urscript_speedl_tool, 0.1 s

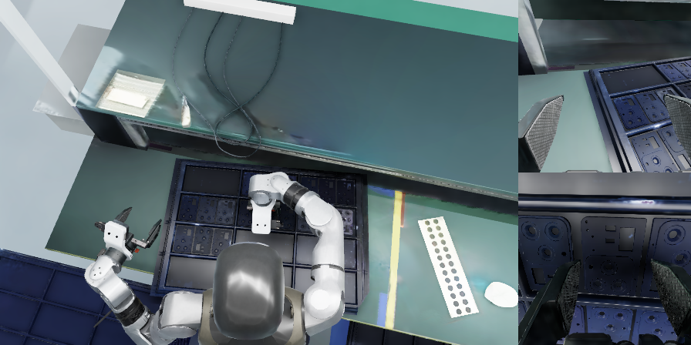R 26 1047 301, 7 99 -10, -99 8 7, 56. L -284 919 257, 38 27 88, 92 -6 -38, 82. Camera 1079, 1 93 38, 100 -1 0

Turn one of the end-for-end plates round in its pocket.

speedl(in_tool([0.002, 0.009, 0.017, 0.00, -0.01, -0.02]), a=5) # right
rq_move(83) # right
speedl(in_tool([0.000, 0.000, 0.000, 0.00, 0.00, 0.00]), a=5) # left
rq_move(0) # left
